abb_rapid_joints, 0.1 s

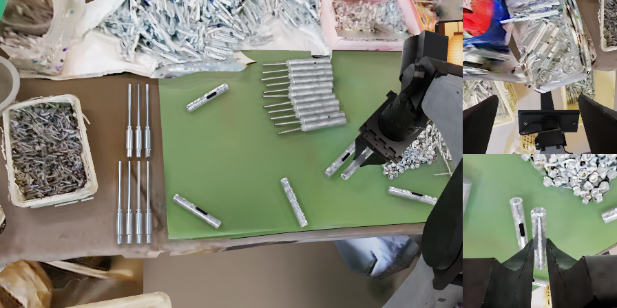R joints -14 111 79 -51 3 33, 344 -390 46, 10 -8 -99, -74 -68 -2, 13. L joints 11 86 111 -88 6 9, 272 355 315, 46 -1 -89, 1 -100 2, 87. Camera -1 1 870, 38 -18 -91, -7 -98 17
T_ROB_R: MoveAbsJ [-14.5,111.0,78.6,-50.8,3.4,32.8], vmax, fine, tool0;
T_ROB_R: g_MoveTo 12.6;
T_ROB_L: MoveAbsJ [11.5,85.8,110.9,-88.5,5.7,9.4], vmax, fine, tool0;
T_ROB_L: g_MoveTo 87.0;

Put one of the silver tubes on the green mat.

T_ROB_R: MoveAbsJ [-14.6,114.7,77.5,-49.2,3.2,32.2], vmax, fine, tool0;
T_ROB_R: g_MoveTo 0.0;
